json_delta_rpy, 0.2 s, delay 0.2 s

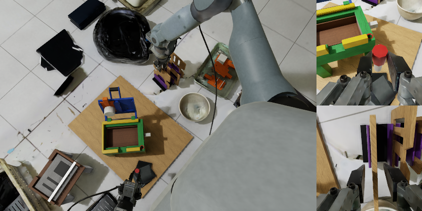R 472 -370 167, -2 0 -100, -11 -99 0, 28. L 202 96 258, 38 -72 -58, -88 -47 0, 19. Camera 123 51 1200, 21 -23 -95, -75 -67 0

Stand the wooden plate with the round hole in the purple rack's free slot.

{"right": {"position": {"x": -2.2, "y": 0.2, "z": 15.7}, "grip": 0.34}, "left": {"grip": 0.00}}
